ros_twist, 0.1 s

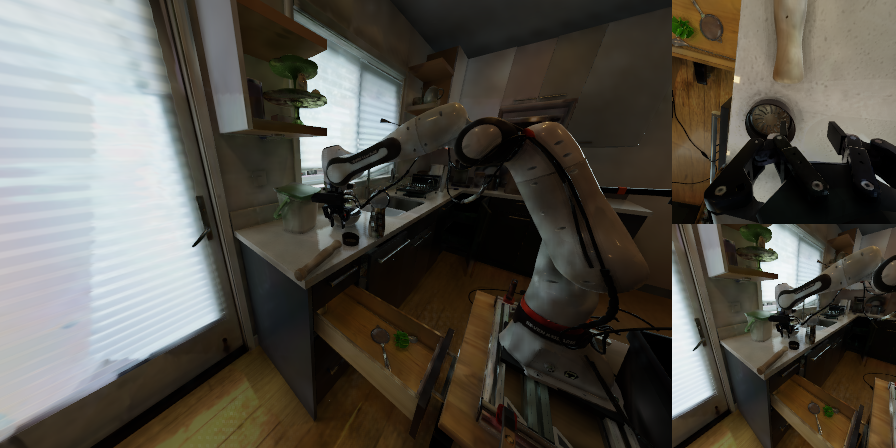R 707 45 91, -1 -13 -99, 97 24 -4, 53. Camera 159 659 413, 63 -69 -36, -74 -68 1

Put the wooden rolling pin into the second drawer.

twist: {linear: {x: -0.028, y: 0.107, z: 0.052}, angular: {x: 0.12, y: -0.05, z: 0.01}}
gripper: {position: 0.064}
